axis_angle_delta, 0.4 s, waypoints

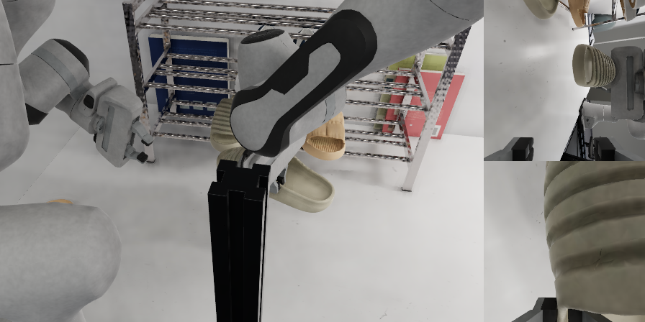R 365 32 163, -6 -14 -99, 93 -37 -1, 8. L 425 314 164, -32 -86 -40, -14 -37 92, 47. Camera -225 4 704, 76 12 -64, 16 -99 0

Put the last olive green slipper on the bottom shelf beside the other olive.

right position: 1.0 4.9 0.7; rotation: -0.09 -0.01 1.00 16.7; gripper: 0.0
left position: 0.0 0.0 0.0; rotation: 0.49 0.23 -0.84 0.1; gripper: 4.7
